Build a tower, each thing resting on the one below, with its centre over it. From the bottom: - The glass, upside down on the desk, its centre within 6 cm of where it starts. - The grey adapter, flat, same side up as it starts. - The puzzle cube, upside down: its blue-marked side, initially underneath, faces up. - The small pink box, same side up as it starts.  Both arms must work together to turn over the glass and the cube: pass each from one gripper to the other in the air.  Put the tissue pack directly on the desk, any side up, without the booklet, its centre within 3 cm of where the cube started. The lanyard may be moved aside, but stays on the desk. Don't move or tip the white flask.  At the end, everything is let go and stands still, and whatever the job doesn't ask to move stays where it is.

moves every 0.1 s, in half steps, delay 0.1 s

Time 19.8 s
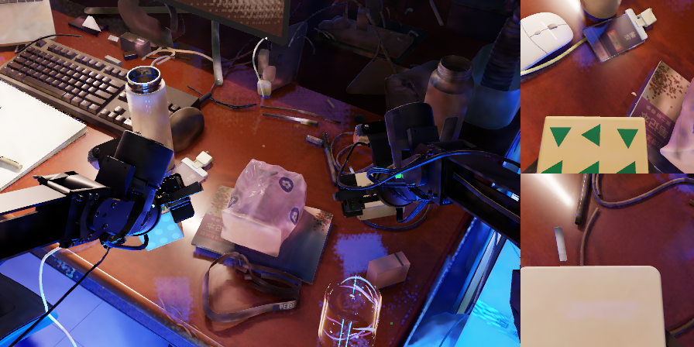C543 R550664410485578560597500524078 L468654393504571570592470525056

R463426398512490503490 L535450490511512449490
R463432396510490503490 L536448492511512449490
R463434394508492505490 L538448492511512449490
R467438392508492505490 L538446492511512449490
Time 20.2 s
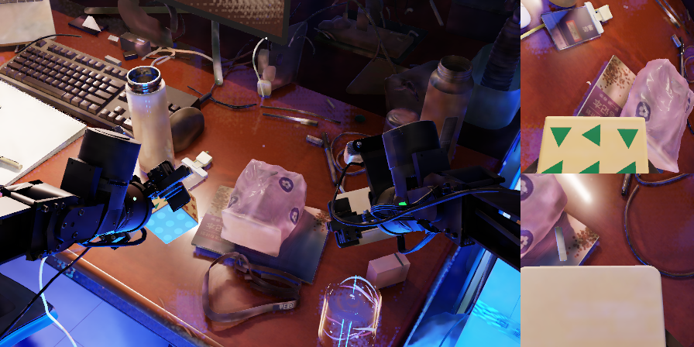C543 R543653388480576562595500531078 L473647391528563572580443519056

R469440388506492504490 L537444490511512449490
R472470410504494504490 L537442490511512449490
R477500429504496504490 L537442488511512449490
R490528467 L535440488511514449490
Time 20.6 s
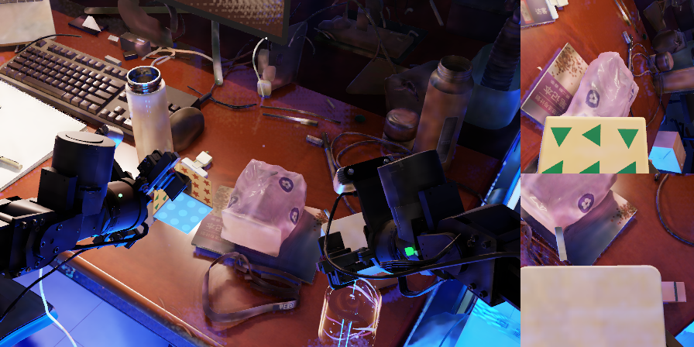C543 R537647368475575561593500538078 L479640389548549573560421514056

R494530496506502504490 L535438488513514449490
R497522514508504505490 L533438488513512447490
R495518514506502506490 L533436486513514447490
R497514508504502504490 L533434484513514449490
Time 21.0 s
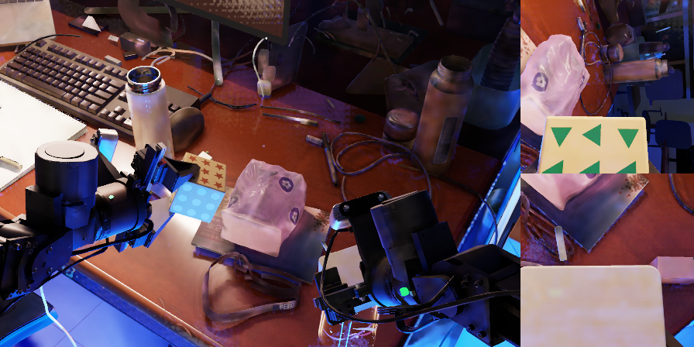C543 R537655364476576560593500538078 L484633386564530571535407508056

R496512504500502502490 L533432482513514449490
R494500504 L529442484511512453490
R494492506 L527452484511512459490
R494490506504500504514 L517464489508508475490
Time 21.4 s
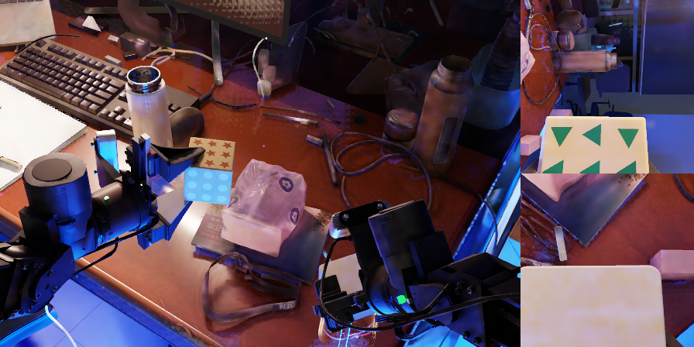C543 R537659364476577560593500537078 L489625385572507569507400503056

R496490504504500504510 L509474491507506487490
R496492504502500502508 L504482494506504494490
R498496500 L504484494506504496490
R505476482 L504488494506504498490
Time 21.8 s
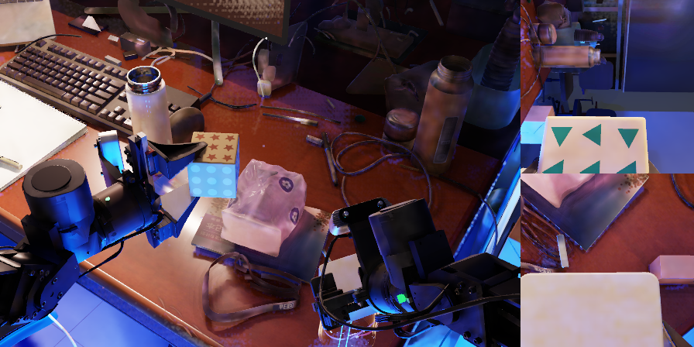C543 R537658365476575561593500537086 L490623384573501568500400501056

R514454463 L504488494506504498490
R515432449500502506500 L504488494504504498490
R514424445497504512500 L506486494506504498490
R492442468492508533495 L506488496506506498490
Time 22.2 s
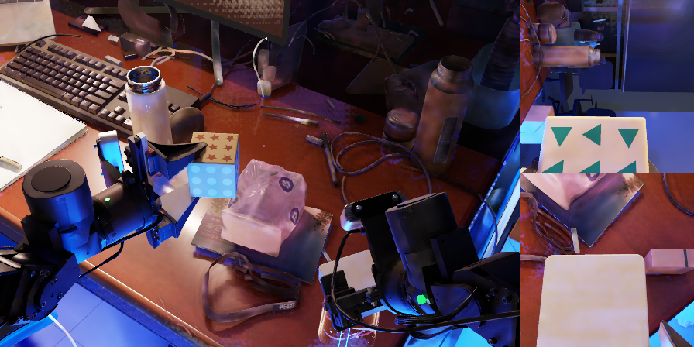C543 R539648358474574562593502537087 L490623384573501568500400501056

R468460494489510553495 L504488496506504498490
R453470509488512563500 L506486494504504498490
R451464515490514567500 L504486494506504498490
R451464517490514567500 L504486496506504498490
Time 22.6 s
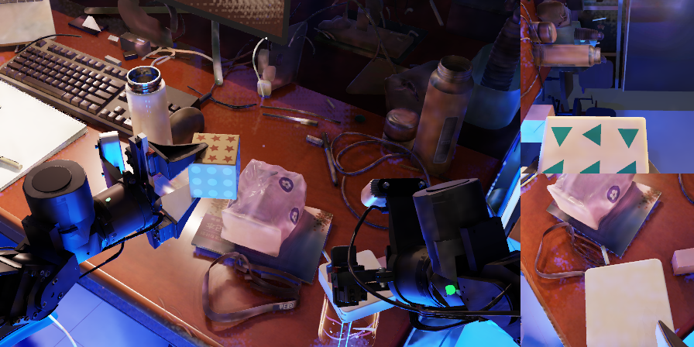C543 R535640358458566562591531529083 L490623384573501568500400501056

R451464517490514567500 L504484494506504498490
R449462519492514567500 L504486494506504498490
R451460519493514569500 L504486496506504498490
R451458519493514569500 L504486494506504498490
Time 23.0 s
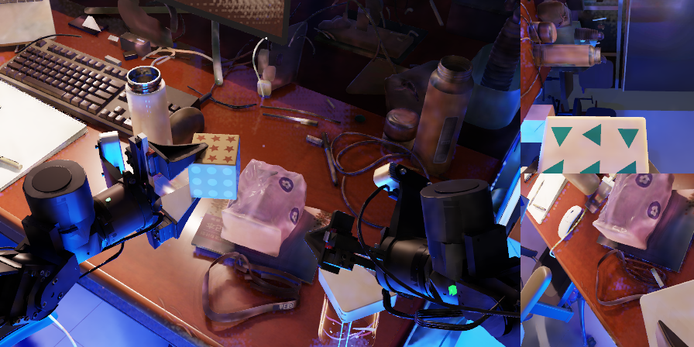C543 R526635361441548565573566518083 L490623384573501568500400501056

R451454519493512569500 L504484494506504498490
R451454519493512569500 L504486494506504498490
R453454519493514569500 L506486494506504498490
R455454519493514569500 L506486494506504498490
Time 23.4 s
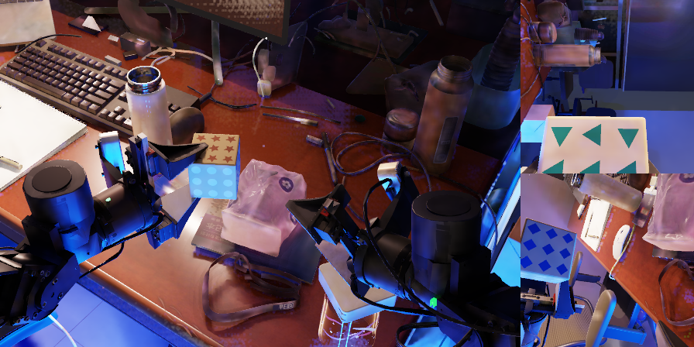C543 R517629365432525569542591508083 L490623384573501568500400501056

R459452521495516569500 L504484496506504498490
R469458518496512556500 L504486496506504498490
R479464513497510546500 L504486494506504498490
R488476507498506526500 L504484494506504498490
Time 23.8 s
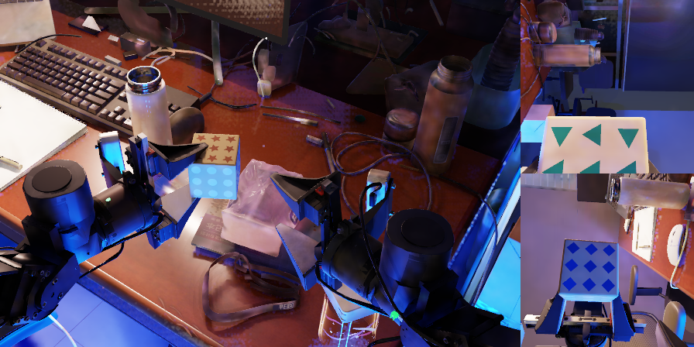C543 R510623368433503574507600502082 L490623384573501568500400501056

R496486502499502512500 L504486494506504498490
R500492500 L504486494506504498490
R498494500 L504484494506504498490
R498494500 L504486494506504498490
